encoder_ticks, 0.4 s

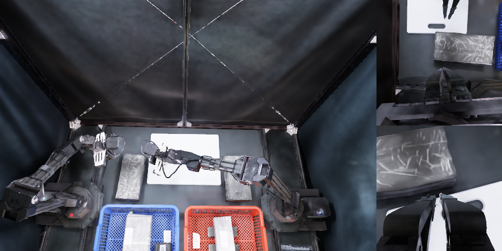R joints -19 38 -16 5 26 -7, 203 153 78, 16 64 -76, 97 -25 -1, 0. L joints 76 -21 51 -31 53 85, 211 329 107, 5 -45 -89, -99 -12 0, 0. Camera -211 -1 1255, 46 -2 -89, 1 -100 3
1831,2482,1862,2102,2349,1972,0,2917,1806,2634,1701,2653,3019,0

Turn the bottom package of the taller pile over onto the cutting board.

1823,2487,1842,2107,2347,1961,0,2945,1846,2650,1659,2621,3077,1
